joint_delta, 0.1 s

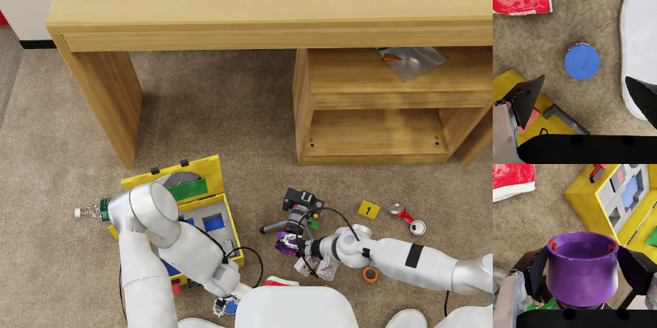R joints 7 37 -77 106 -31 3 -22, 404 -54 233, 26 56 -79, 33 72 62, 71. L joints 149 76 -54 -104 -50 25 2, 270 125 114, 0 0 -100, -87 49 0, 90. Camera -8 50 1581, 47 1 -88, 0 -100 -1

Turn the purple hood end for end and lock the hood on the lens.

R503501503489504508502478
